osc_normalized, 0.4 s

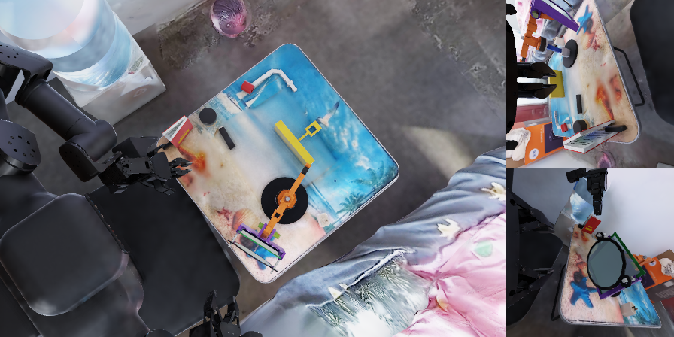R 127 -247 149, 50 71 -49, 37 -69 -62, 59. L 266 89 178, 59 -31 -75, 40 92 -7, 12. Camera 313 -153 1497, 7 9 -99, 78 -62 0

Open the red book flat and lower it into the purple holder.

[0.000, 0.000, 0.000, 0.000, 0.000, 0.000, -0.15, -0.003, 0.111, -0.035, 0.025, 0.043, 0.178, 0.76]
